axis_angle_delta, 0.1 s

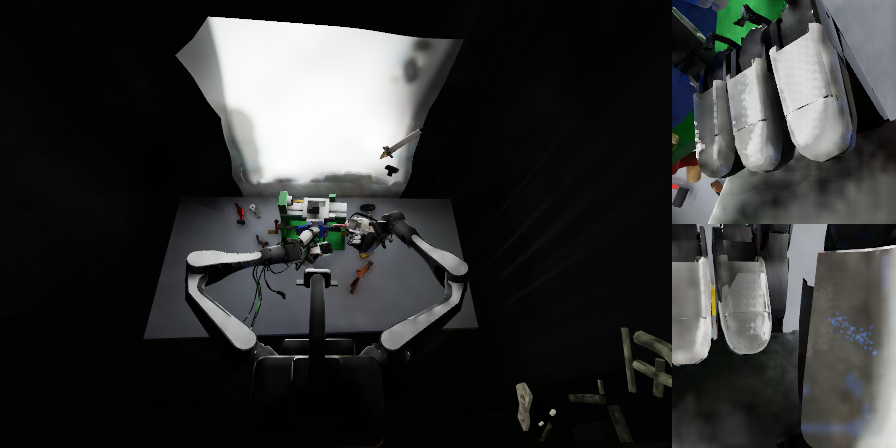R 505 -102 132, 83 51 -24, 28 0 96, 14, tips 40 93 67, 43 53 72, 26 76 4, 40 74 -8, 53 73 -26. L 487 21 115, 100 -3 -7, -7 3 -100, 16, tips 37 -94 69, 36 -51 71, 20 -73 12, 33 -72 -2, 47 -71 -16. Camera -172 -18 1301, 51 -3 -86, -1 -100 2

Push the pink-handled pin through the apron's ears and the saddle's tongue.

right position: -0.1 0.6 0.1; rotation: 0.76 -0.06 0.64 1.1; gripper: 0.0; thumb: 0.0 0.0 0.0; middle: 0.0 0.0 0.0
left position: 0.0 0.0 -0.1; rotation: 0.16 -0.06 0.99 0.3; gripper: 0.0; thumb: 0.0 0.0 0.0; index: 0.0 0.0 0.0
